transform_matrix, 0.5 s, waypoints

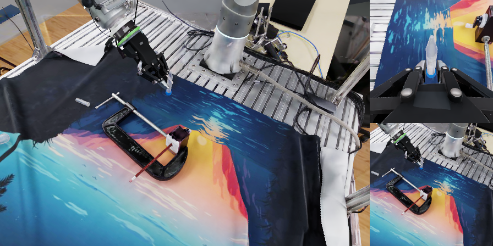R 302 -90 84, 0 78 -62, 100 0 0, 15. Camera 852 202 695, -57 -21 -79, -49 87 12
matrix: -0.001 1.000 -0.004 0.302 0.621 0.004 0.784 -0.090 0.784 -0.002 -0.621 0.084; gripper: 0.015

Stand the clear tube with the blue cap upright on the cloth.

matrix: 0.002 1.000 -0.006 0.300 0.617 0.004 0.787 -0.089 0.787 -0.005 -0.617 0.057; gripper: 0.000
